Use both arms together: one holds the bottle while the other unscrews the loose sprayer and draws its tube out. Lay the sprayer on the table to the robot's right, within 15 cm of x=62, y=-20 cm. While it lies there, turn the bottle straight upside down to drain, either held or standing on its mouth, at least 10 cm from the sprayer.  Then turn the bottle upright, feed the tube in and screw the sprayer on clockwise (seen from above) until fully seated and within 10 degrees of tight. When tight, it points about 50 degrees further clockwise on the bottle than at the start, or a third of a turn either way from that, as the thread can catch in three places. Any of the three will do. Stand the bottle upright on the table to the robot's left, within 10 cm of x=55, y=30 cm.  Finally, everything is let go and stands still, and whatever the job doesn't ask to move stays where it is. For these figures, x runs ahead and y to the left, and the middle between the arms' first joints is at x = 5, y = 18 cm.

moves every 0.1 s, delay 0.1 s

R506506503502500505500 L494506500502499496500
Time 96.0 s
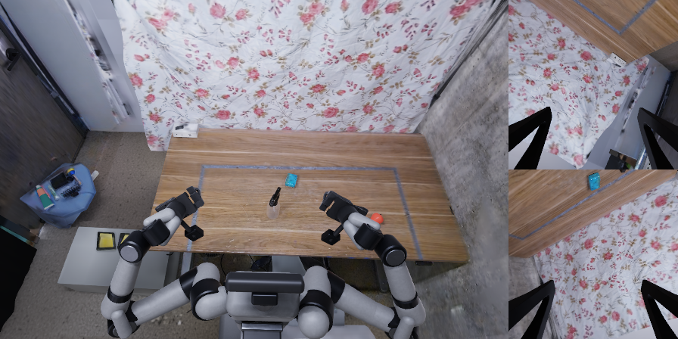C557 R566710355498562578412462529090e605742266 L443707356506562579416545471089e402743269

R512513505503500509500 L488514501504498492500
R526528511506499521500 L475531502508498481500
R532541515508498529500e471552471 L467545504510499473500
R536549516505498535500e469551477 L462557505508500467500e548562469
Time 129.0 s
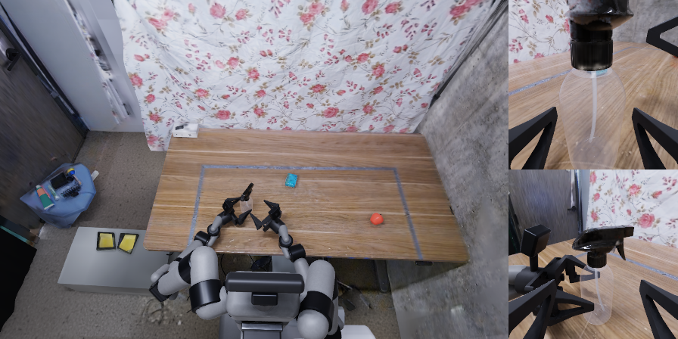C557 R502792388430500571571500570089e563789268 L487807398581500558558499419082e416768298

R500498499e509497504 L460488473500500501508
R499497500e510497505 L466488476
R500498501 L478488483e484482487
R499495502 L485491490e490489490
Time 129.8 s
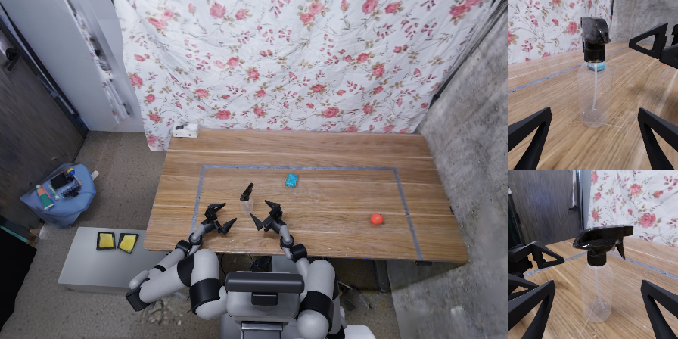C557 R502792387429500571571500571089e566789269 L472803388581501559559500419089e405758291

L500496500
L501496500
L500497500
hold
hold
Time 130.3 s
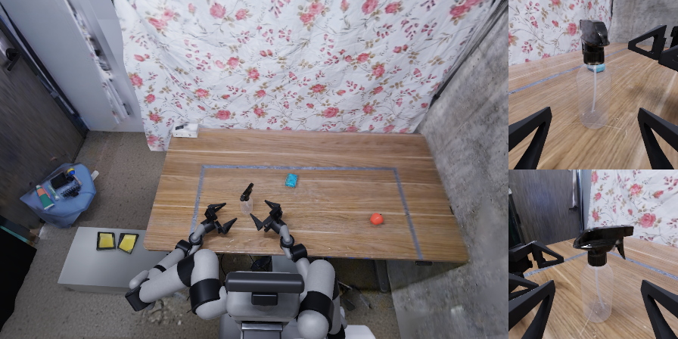C557 R502792387429500571571500571089e566788269 L472802388581501558558500419089e405758291

hold
hold
hold
hold
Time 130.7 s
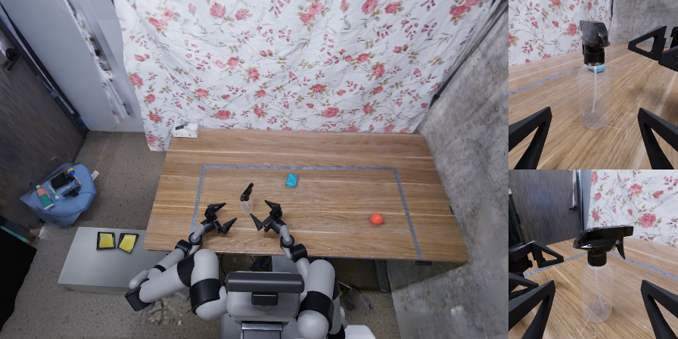C557 R502792387429500571571500571089e566788269 L472802388581501558558500419089e405757291

hold
hold
hold
hold
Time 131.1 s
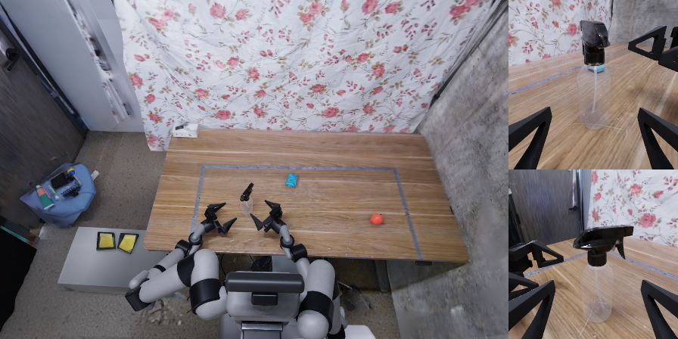C557 R502792387429500571571500571089e566788269 L472802388581501558558500419089e405757291

hold
hold
hold
hold
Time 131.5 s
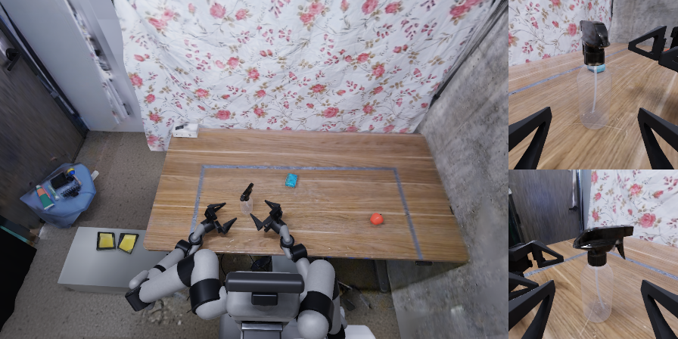C557 R502792387429500571571500571089e566788269 L472802388581501558558500419089e405757291

done
